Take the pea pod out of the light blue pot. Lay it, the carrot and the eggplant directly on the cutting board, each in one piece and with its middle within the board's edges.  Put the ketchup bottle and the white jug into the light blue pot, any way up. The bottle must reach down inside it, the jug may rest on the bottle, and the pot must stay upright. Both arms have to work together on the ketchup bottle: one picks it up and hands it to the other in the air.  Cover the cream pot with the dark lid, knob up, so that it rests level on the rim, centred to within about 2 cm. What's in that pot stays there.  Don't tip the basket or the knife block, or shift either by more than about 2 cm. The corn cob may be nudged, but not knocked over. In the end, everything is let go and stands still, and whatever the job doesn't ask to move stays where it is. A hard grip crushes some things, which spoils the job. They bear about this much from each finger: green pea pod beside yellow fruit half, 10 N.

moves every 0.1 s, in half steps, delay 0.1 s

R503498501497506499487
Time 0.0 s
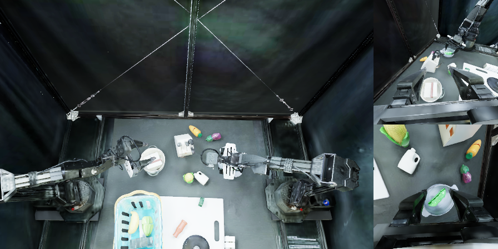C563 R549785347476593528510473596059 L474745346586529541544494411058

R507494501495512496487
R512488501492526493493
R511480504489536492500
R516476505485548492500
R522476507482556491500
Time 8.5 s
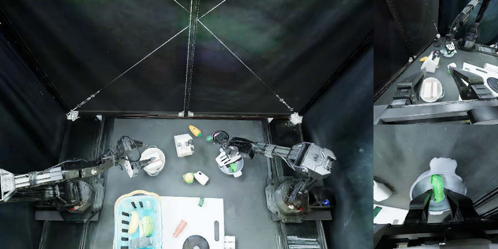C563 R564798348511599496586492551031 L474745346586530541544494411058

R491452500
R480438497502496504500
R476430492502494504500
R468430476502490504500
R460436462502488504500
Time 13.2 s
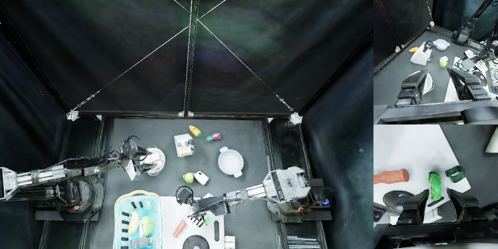C563 R529797288512599500565492576048 L476751339585544528540479411048

R500480500 L534508443489508535500
R501472502 L536512434487504540500
R505466504501502502500 L536508434499498538500
R509462509 L534508438507492535500
R516464514501504502500 L531502446517490525500
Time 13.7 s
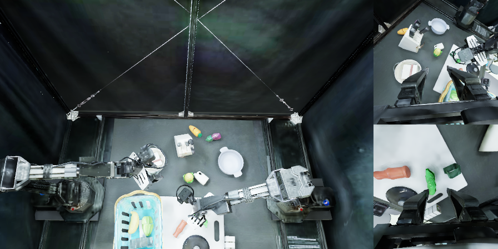C563 R529791288512599500565492576048 L482757325568571520548479415048

R523470520 L527500452521488519500
R538480530501506502500 L528496459516492514500
R549486535501506502500 L527496461509496513500
R559488542501506502500 L531500451497496520500
R567490547503506501500 L536508434487496527500
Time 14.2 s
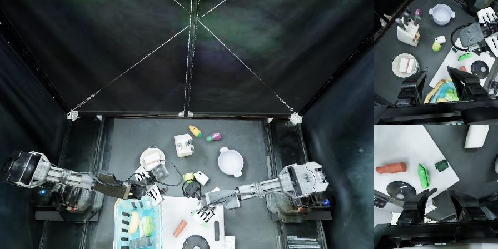C563 R534785291508600500567495574048 L486760317553579531556495417048

R573486550503506501500 L542518411479496538500
R579482554500506500500 L546524396474498547500
R576482551500506500500 L546528382472500550500
R574486548500508500500 L541530378473498552500
R568492542502506499500 L534528377473500552500
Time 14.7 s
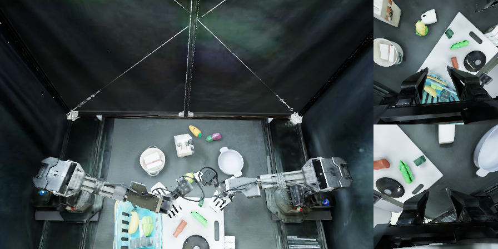C563 R549778302504600499570498571048 L495770297518597518561503421048

R562496538501506497500 L529528380472500550500
R555498533 L520528398473500545500
R549498529500504496500 L512528413477502539500
R541502524 L503528440481502528500
R538506521500504496500 L498526456483502520500
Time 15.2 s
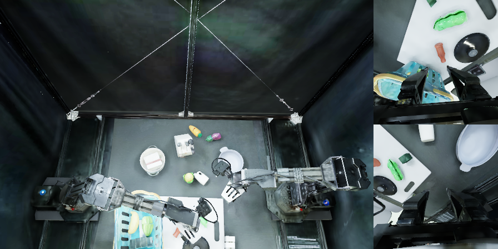C563 R560773309501600500572499569048 L499782276480598500560512421048

R531510516 L498516474489502510500
R524512512 L501506484494502501500
R517512507499500494500 L504490491
R512514505499500494500 L504482494497502495500
R508516503501502493500 L501480497
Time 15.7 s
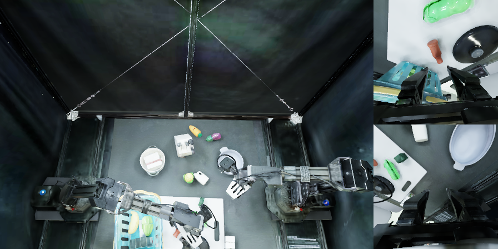C563 R563772312500600500573500568048 L498789272471596494559513420048

R510516502501502493500 L501480497
R510516502501500493500 L500478496
R510516502499500494500 L502480495
R505514502499500494500 L501480497
R504510500 L502480499
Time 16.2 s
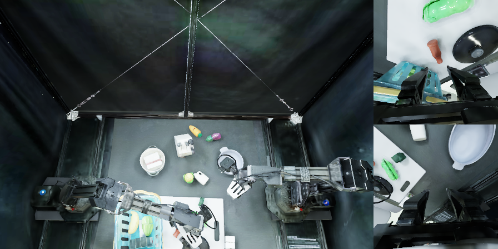C563 R564773312501600500573499568048 L498789271471596494558512420048

R503506501 L504480498
L502486499
L502492499
L502496499
L501496497
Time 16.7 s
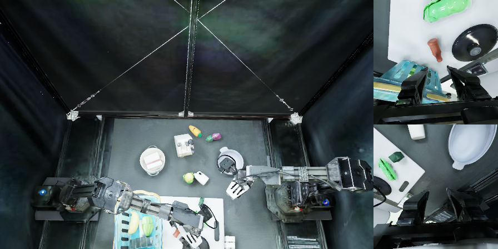C563 R565774312503600500573498568048 L498787271472596494558511420048

hold
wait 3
L504510498
L506522499502498499500
L505534497
L501546497
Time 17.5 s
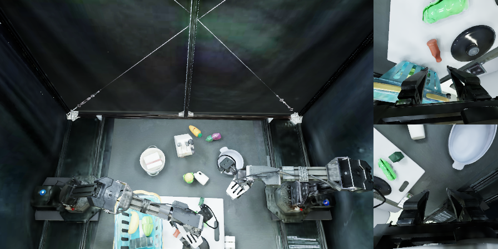C563 R565774312503600500573498568048 L499787271475596493559510420048

L492558497
L487564500501498506500
L485560501501498506500
L485554501502498508500
L487542502502500508500
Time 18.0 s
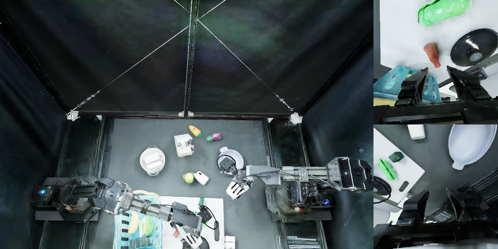C563 R565774312503600500573498568048 L499793271476597493560508420048

L487534502502500508500
L490526503503500505500
L490526503503500505500
L489524501501500506500
L489524501501500506500
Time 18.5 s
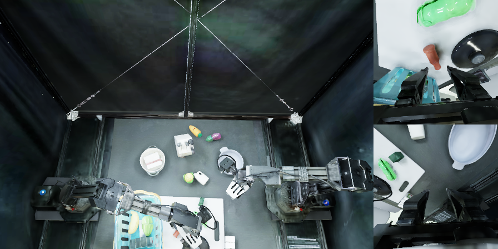C563 R565774312503600500573498568048 L499795271476597493560509420048

L492520502
L494512501
L498506501
hold
hold
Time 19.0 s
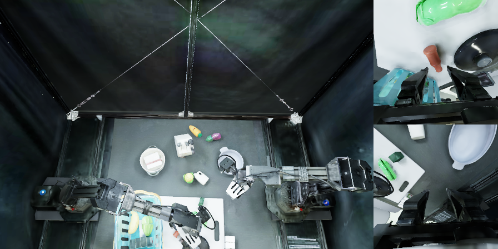C563 R565774312503600500573498568048 L498798271474596493560511420048

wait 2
L500500500500500500492
L500500500500500500492
L500500500500500500484
L500500500500500500484
L500500500500500500484
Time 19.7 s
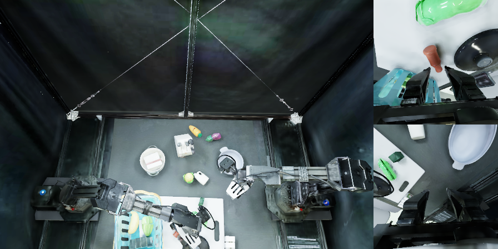C563 R565774312503600500573498568048 L498798271473596493559511420032

L500500500500500500484
L500500500500500500485
L500500500500500500486
L500500500500500500487
L500500500500500500492
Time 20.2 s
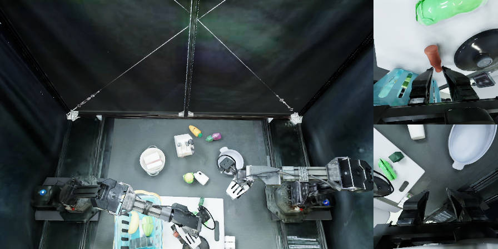C563 R565774312503600500573498568048 L498798271473596493559511420020

L500500500500500500492
L500500500500500500492
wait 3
R493498499497498504500 L503488501503502501490
R488498499493496508500 L505474502
R477494498484492517500 L512456505509510504490
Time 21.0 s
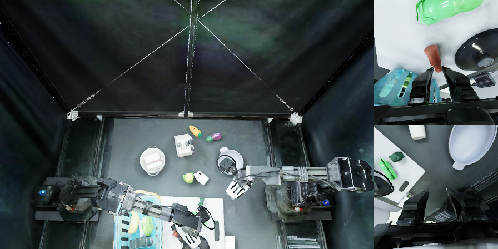C563 R564774312502600499572499569048 L497797271472596494559512420020

R468490498478490523500 L518444509514516506490
R453484497468486530500 L522444518527526509490
R445482494462484535500 L524448530537534510490
R435480495455482539500 L527452540547542512490
R428476494451482541500 L532454549553544511490
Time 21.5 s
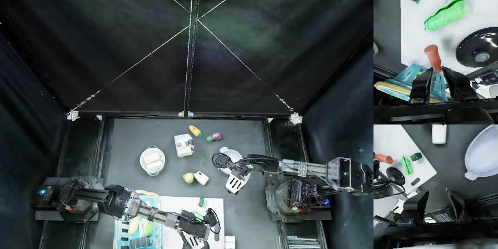C563 R558772311488597480562524575048 L500789275466593512545527415020

R425472493447480541500 L532454553558544509490
R425468493443480538500 L531450556560542503490
R428466494439480535500 L534444557563540500490
R428466496439478535500 L538440557563540497490
R431464497442478532500 L537438555563536497490
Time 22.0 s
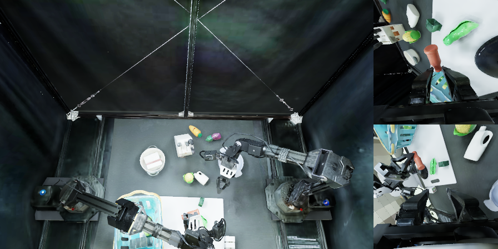C563 R544769310471575440537566565048 L506780287471575560510564424020

R436464497445480528500 L539438554563534495490
R444468492451482523500 L534446550558528495490
R453472492455482521500 L532448544553526493490
R463478485464486518500 L525450536542522494490
R471482479470488515500 L522450529534518492490
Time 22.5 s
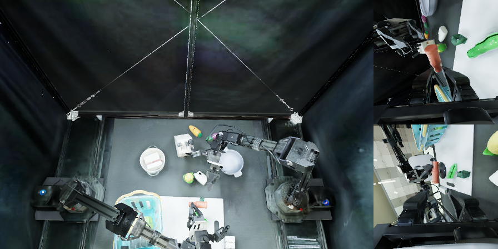C563 R531764309473537411515593534048 L514771299492538592491592461019

R478484475480492513500 L516448519524512490490
R483486471488494511500 L514452513517508489490
R488484481496498509500 L508458507510506488490
R490486489497498508500 L505462504504504489490
R493486495499498507500 L503464501502502490490
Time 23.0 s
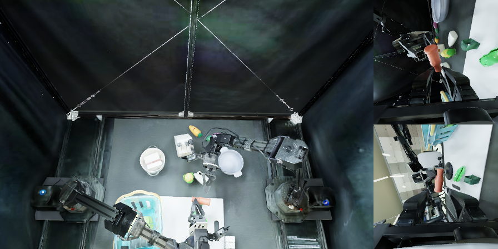C563 R528764305475525406511597523048 L517769303499524597488596476019

R495486494499498507500 L504466498501500488490
R496484493499498507500 L502468499501500488490
R496484493499498507500 L502468499499500489490
R495486496 L502474499500500491490
R496488497 L500482500
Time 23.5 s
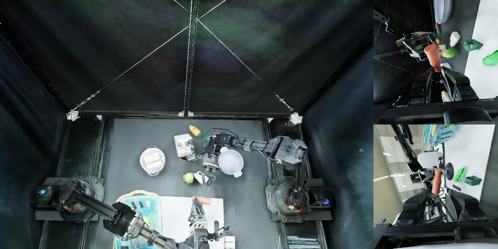C563 R528764305475524406509597523048 L517766303501524597490597476019

R500492500 L500494500
R500494500 L499496498
R500496500
hold
hold
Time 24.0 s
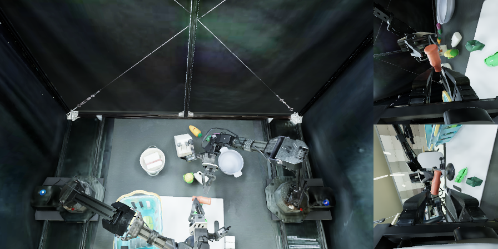C563 R528763305475524406507597523048 L517764303501524597492597476019

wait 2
R503496487
R502494474
R500498460
R498508452
R496514457
R495514464
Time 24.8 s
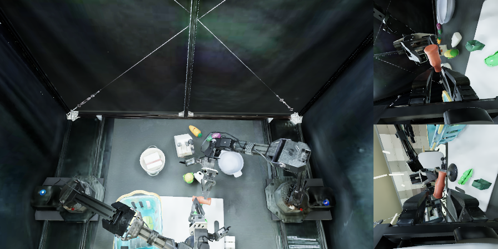C563 R527761299475524406506597524048 L517764302501524597492597476019

R499510480
R502508490
R505506497
R506506499
R504506500
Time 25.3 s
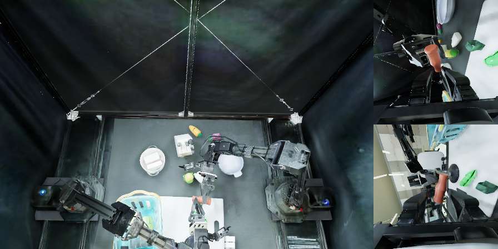C563 R526762295475524406506597524048 L517764302501524597492597476019

R502504499
R502504499
hold
hold
hold
